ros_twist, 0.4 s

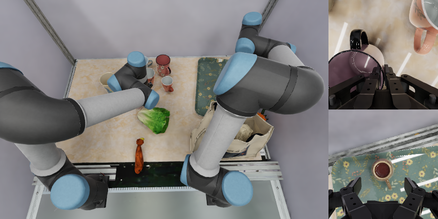R 635 -500 145, -7 -23 -97, -96 29 0, 74. L 499 76 74, -1 3 -100, 43 -90 -3, 6. Camera -7 -45 909, 44 0 -90, -2 -100 -1

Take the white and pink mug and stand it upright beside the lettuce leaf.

right_twist: {linear: {x: 0.001, y: 0.000, z: 0.000}, angular: {x: 0.00, y: 0.00, z: 0.00}}
right_gripper: {position: 0.074}
left_twist: {linear: {x: -0.001, y: 0.001, z: -0.001}, angular: {x: 0.00, y: 0.00, z: 0.00}}
left_gripper: {position: 0.000}
